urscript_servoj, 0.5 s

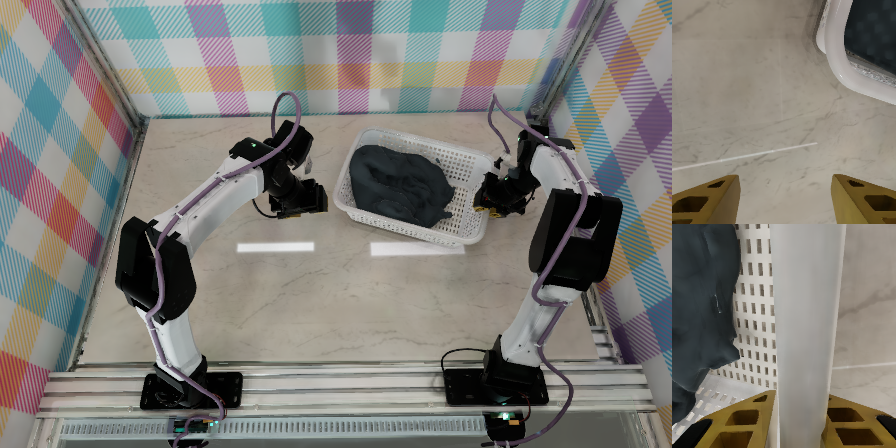R joints -12 111 85 -60 -20 6, 380 -330 84, 12 33 -94, -28 -89 -35, 12. L joints -31 105 93 -60 10 -33, 338 67 159, 16 -30 -94, -3 -95 30, 46. Camera -172 -2 965, 51 1 -86, -1 -100 -2
servoj([-0.2014, 1.9406, 1.4838, -1.0555, -0.3481, 0.1106]) # right
rq_move(223) # right
servoj([-0.5472, 1.8288, 1.6152, -1.0480, 0.1756, -0.5744]) # left
rq_move(129) # left

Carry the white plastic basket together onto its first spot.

servoj([-0.1699, 1.9661, 1.5326, -1.1943, -0.3418, -0.1536]) # right
rq_move(255) # right
servoj([-0.5702, 1.9275, 1.7241, -1.1536, 0.2617, -0.6032]) # left
rq_move(130) # left
